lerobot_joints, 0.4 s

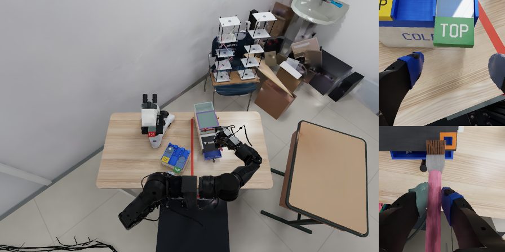R joints 60 45 -67 86 70 -28 -81, 305 -172 191, -1 0 -100, 18 -98 0, 13. L joints 41 -41 29 110 -18 21 -8, 141 113 113, 75 -31 -58, -38 -92 0, 66. Camera -167 -11 1354, 47 2 -88, 1 -100 -2
{"right_j1.pos": 60.5, "right_j2.pos": 45.0, "right_j3.pos": -67.2, "right_j4.pos": 85.8, "right_j5.pos": 69.7, "right_j6.pos": -28.3, "right_j7.pos": -80.8, "right_grip.pos": 13, "left_j1.pos": 41.0, "left_j2.pos": -41.0, "left_j3.pos": 29.4, "left_j4.pos": 109.6, "left_j5.pos": -18.5, "left_j6.pos": 20.6, "left_j7.pos": -7.5, "left_grip.pos": 66}

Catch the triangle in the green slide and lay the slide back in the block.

{"right_j1.pos": 64.5, "right_j2.pos": 35.5, "right_j3.pos": -68.4, "right_j4.pos": 74.5, "right_j5.pos": 68.4, "right_j6.pos": -25.3, "right_j7.pos": -81.7, "right_grip.pos": 0, "left_j1.pos": 33.5, "left_j2.pos": -37.1, "left_j3.pos": 30.5, "left_j4.pos": 105.1, "left_j5.pos": -18.3, "left_j6.pos": 18.1, "left_j7.pos": -4.3, "left_grip.pos": 66}
